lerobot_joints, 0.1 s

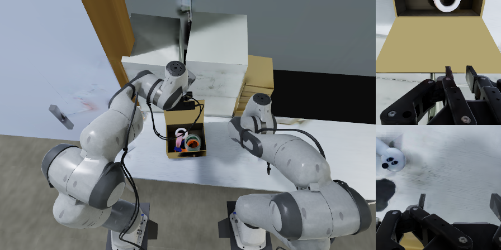R joints 0 -22 4 -157 1 134 -3, 375 -283 179, 0 0 -100, -11 99 0, 88. L joints -19 -4 -10 -123 8 131 -36, 519 44 296, 24 1 -97, -5 100 -1, 24. Camera -94 10 1211, 46 -1 -89, -1 -100 0
{"right_j1.pos": -0.1, "right_j2.pos": -22.3, "right_j3.pos": 3.6, "right_j4.pos": -156.8, "right_j5.pos": 1.4, "right_j6.pos": 133.8, "right_j7.pos": -2.8, "right_grip.pos": 100, "left_j1.pos": -18.8, "left_j2.pos": -3.7, "left_j3.pos": -10.3, "left_j4.pos": -122.9, "left_j5.pos": 8.4, "left_j6.pos": 131.1, "left_j7.pos": -35.9, "left_grip.pos": 27}

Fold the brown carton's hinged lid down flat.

{"right_j1.pos": -0.1, "right_j2.pos": -22.3, "right_j3.pos": 3.6, "right_j4.pos": -156.8, "right_j5.pos": 1.4, "right_j6.pos": 133.8, "right_j7.pos": -2.8, "right_grip.pos": 100, "left_j1.pos": -18.3, "left_j2.pos": -1.0, "left_j3.pos": -9.9, "left_j4.pos": -119.5, "left_j5.pos": 9.4, "left_j6.pos": 130.6, "left_j7.pos": -35.4, "left_grip.pos": 26}
